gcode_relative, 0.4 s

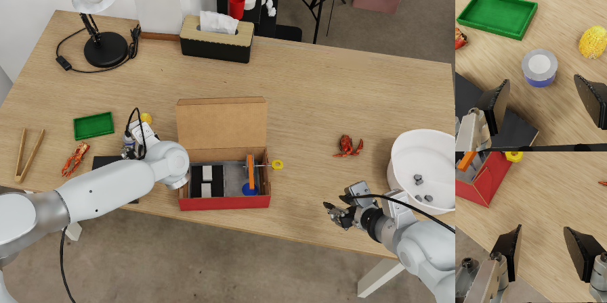R 562 -237 153, 53 36 -77, 55 -83 -1, 43. L 708 307 47, 49 52 -70, 73 -69 0, 62. Camera 170 -43 1049, 48 7 -88, 15 -99 0

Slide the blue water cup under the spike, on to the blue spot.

T1 G91 G1 X0.0 Y0.0 Z0.0 A0.0 B0.0 C0.0 S44.5
T2 G91 G1 X9.8 Y10.3 Z-15.8 A0.0 B0.0 C0.1 S62.0
